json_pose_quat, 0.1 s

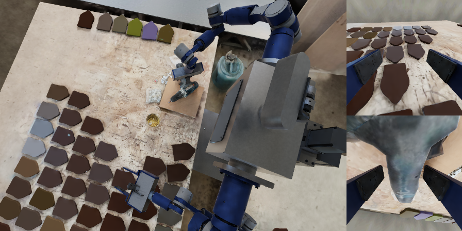R 308 -240 36, 14 -19 -97, 80 60 0, 73. L 390 393 117, 92 -1 -38, -1 -100 0, 86. Camera 210 184 1001, 7 -19 -98, -93 -37 0
{"right": {"position": [0.308, -0.240, 0.036], "rotation": [0.103, 0.443, 0.889, -0.054], "gripper": 0.073}, "left": {"position": [0.390, 0.393, 0.117], "rotation": [0.004, 0.832, -0.002, 0.555], "gripper": 0.086}}

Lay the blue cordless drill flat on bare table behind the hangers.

{"right": {"position": [0.310, -0.242, 0.044], "rotation": [0.104, 0.448, 0.887, -0.052], "gripper": 0.032}, "left": {"rotation": [0.003, 0.832, -0.002, 0.555]}}
